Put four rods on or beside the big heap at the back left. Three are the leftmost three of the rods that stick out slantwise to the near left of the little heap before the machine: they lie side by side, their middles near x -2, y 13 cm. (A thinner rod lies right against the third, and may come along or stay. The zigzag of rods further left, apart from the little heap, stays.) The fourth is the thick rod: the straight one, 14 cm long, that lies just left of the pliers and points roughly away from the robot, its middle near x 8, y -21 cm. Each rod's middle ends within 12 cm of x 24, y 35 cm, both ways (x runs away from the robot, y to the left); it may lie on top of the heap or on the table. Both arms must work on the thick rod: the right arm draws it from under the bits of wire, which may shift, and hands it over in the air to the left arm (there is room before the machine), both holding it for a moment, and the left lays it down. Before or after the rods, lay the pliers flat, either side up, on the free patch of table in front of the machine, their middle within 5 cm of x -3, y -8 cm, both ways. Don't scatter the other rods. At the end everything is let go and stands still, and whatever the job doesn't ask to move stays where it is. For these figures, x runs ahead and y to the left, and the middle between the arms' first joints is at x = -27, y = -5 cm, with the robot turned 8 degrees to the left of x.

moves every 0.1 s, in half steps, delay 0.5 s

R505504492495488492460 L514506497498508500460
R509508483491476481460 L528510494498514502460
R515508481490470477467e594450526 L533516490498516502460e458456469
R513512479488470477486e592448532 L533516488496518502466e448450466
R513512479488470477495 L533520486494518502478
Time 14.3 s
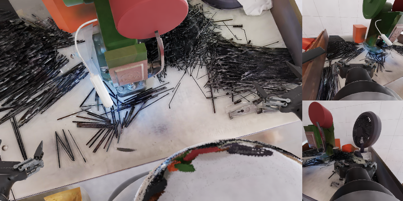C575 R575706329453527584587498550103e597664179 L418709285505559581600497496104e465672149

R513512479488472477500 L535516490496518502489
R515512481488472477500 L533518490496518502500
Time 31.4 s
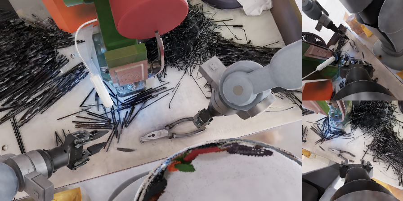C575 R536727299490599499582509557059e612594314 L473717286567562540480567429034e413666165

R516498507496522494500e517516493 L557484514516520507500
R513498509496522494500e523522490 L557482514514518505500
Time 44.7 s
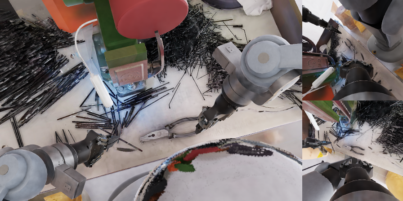C575 R531711288471592474581538545029e631599298 L477719286553577535467557425003e393654180

R515500511502506498500 L445504520488482505498
R511498509502506500500e505484486 L448504529490482505498
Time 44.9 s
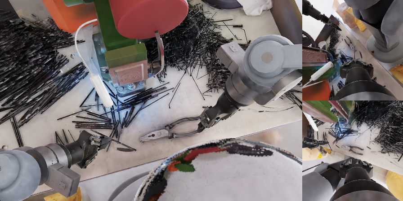C575 R532711289472593475582537543029e632598296 L472720285550579534472553420003e392651179

R515498509502508498500e503478486 L444504534484478505498
R515498509502506496500 L448502535488482505498
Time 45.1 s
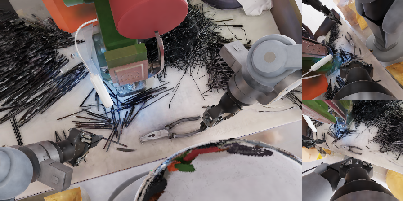C575 R534711290472593475583536542029e633597295 L466720286547582534477548416003e391650180

R515498509500506498500 L449502537488482505498
R515498511500508498500 L447504541484478503498
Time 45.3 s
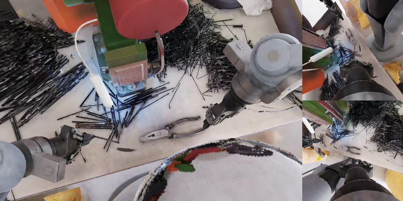C575 R535711291473593477585535540029e634597294 L461721287544584532482543412003e391650181

R515500511502508498500e501480488 L449502547488480503498
R515500511502508498500e497472490 L449502545488480503498
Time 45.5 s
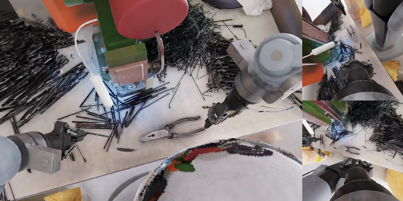C575 R537711292472593478586535538029e635596292 L455721290539587531488538408003e390651184

R517498511502508496500 L447502547486478503498e484500561
R513498511502506498500 L449502545488480503498e482488557
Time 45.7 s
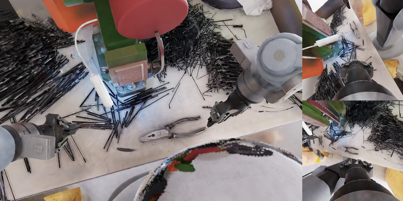C575 R539711292473594479587534537029e635595290 L450721294536589529494533406003e389653188

R506498506 L443504542486480505498
Re483468507 L443504546484478505498
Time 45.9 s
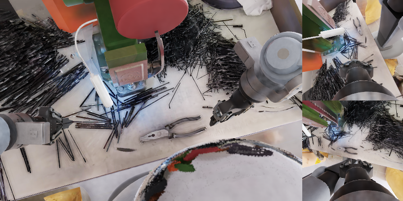C575 R540711293473594479588533535029e637595289 L445721298533591527501528404003e388656193

Re475456512 L451502545488480503498e490494559
R504500502 L451502545488480503498e486482557
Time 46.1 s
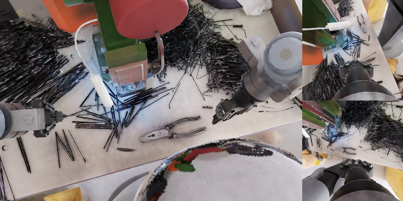C575 R542711294473594480589532533029e636592288 L441722301530592525505524403003e388658197

L439504544483478507498
Re481472509 L449502545486480505498
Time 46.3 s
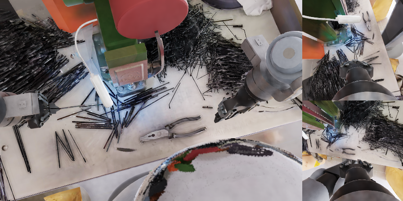C575 R543711295474595482590531531029e637593286 L436722306528593523512520403003e386657203

Re473460514 L453514543488482501498
R504500502 L451524543490484501498e497482550
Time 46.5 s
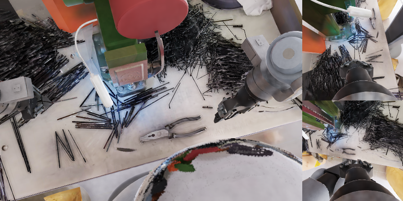C575 R543711295473595482590532531029e636590287 L430722311524595519521514403003e386659211

L455526537490486503498e495476546
Re475466510 L464526528494492504498
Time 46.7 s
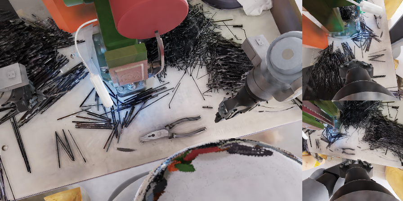C575 R543711295474595482590531531029e634587288 L425722315521596515528509404003e385657217

Re467458514 L479530521
L483532513
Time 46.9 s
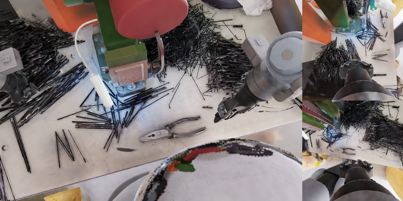C575 R543711295473595482590531531029e633585288 L420723320519597512534505406003e385658223

L487524511e493480510
L489520507e489472507
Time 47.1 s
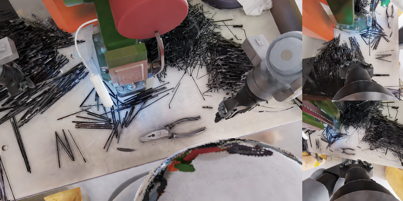C575 R543711295473595482590531531029e632584289 L416725324518598510539502408003e385657228

Re467464512 L484514505
Re465460514 L488512503
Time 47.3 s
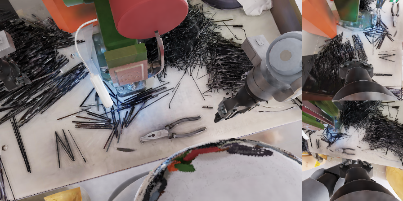C575 R543711295473595482590532531029e631582289 L413727326517598509540501409003e385656231

L494512504
L496512506e494482506
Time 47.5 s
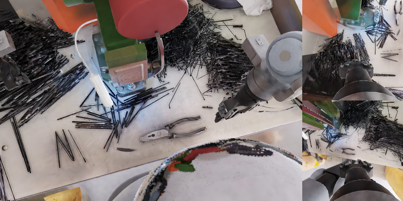C575 R544711295474595482590531531029e629580290 L412730328518598508540501409003e386656233

L494512506e491478507
Re469470510 L486508503
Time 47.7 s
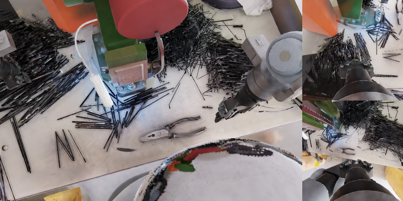C575 R543711295473595482590531531029e628579290 L411732329517598508541501409003e385654234

Re471472510 L492506499
L498504498
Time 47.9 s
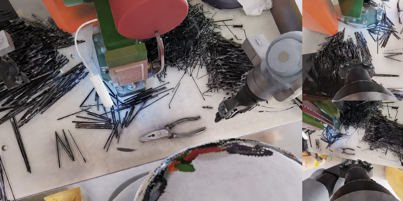C575 R543711295474595482590531531029e626576291 L410733329517598508541501409003e385653234

hold
hold
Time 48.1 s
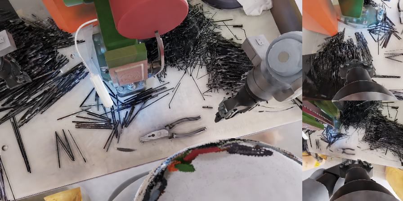C575 R543711295474595482590531531029e626576291 L411734330518598508541500409003e385653235

hold
hold
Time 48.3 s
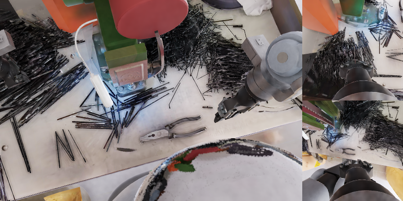C575 R543711295473595482590531531029e623574292 L409735331517598508541501409003e384651236

hold
hold
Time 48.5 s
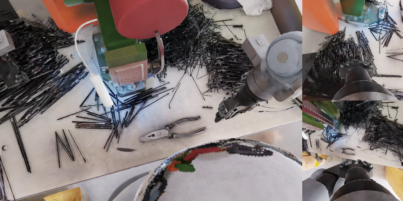C575 R543711295474595482590531531029e623573292 L409735331517598508541501409003e384651236

L500500500500500500523
L500498500500500500523
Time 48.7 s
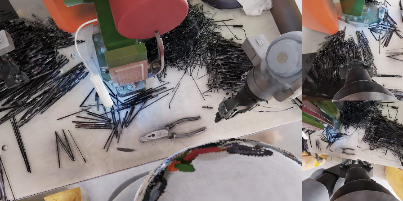C575 R543711295474595482590531531029e622573293 L409735331517598508541501409003e384651236

L498482500500500500518
L498468500500500500505e488472499
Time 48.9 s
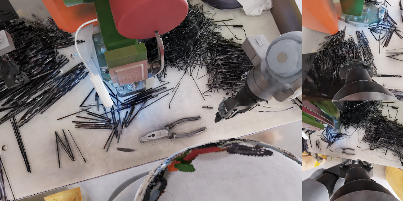C575 R543711295473595482590531531029e622572293 L409735331517598508541501409003e384651236

L496438502e484456497
L494416502
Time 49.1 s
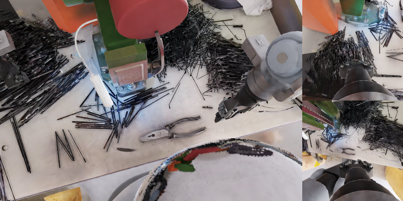C575 R543711295473595482590531531029e622572293 L409735330517598508541501409004e384651236

L496404504
L498406504
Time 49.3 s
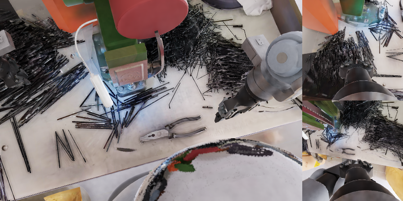C575 R543711295473595482590531531029e622572293 L409735330517598508541500409022e384651236

L496442504
L498478504e494478498
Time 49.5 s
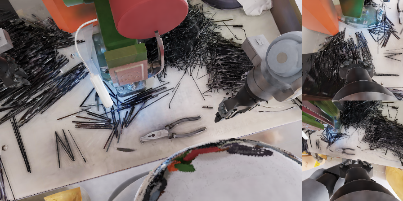C575 R543711295473595482590531531029e622572293 L409731330518598508541500409024e383648236

Le496486498
L496496502
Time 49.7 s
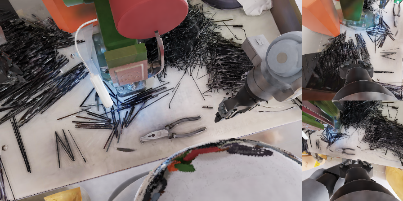C575 R543711295473595482590531531029e622572293 L409722329517598507541500409024e381644235

hold
hold
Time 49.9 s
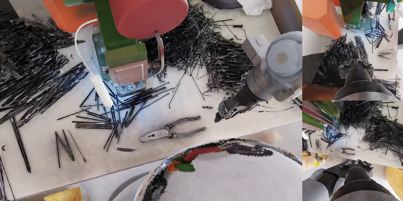C575 R543711295473595482590531531029e622572293 L408714330517598508541500409024e381641235

hold
hold
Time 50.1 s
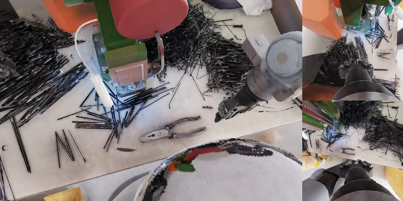C575 R543711295473595482590531531029e622572293 L409713330518598508541500409024e380639235

hold
hold
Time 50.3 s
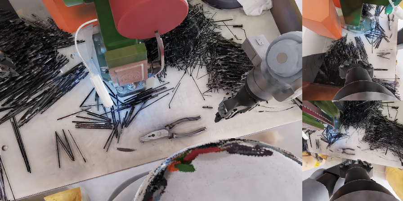C575 R543711295473595482590531531029e622572293 L408713330517598508541500409024e380639235

hold
hold
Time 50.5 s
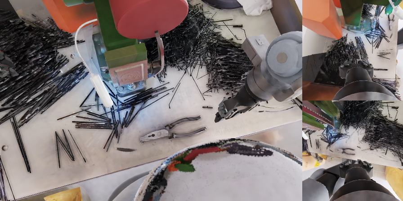C575 R543711295473595482590531531029e622572293 L408713330517598508541501409024e380639235

hold
hold
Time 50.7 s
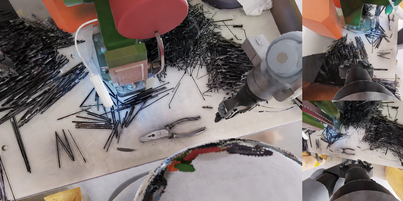C575 R543711295473595482590531531029e622572293 L408713330517598508541501409024e380639235

hold
hold
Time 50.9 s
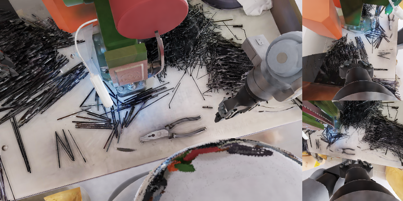C575 R543711295473595482590531531029e622572293 L408713330517598508541501409024e380639235

hold
hold
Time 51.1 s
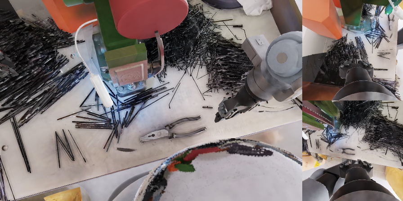C575 R543711295473595482590531531029e622572293 L408712330517598508541501409024e380639235

done
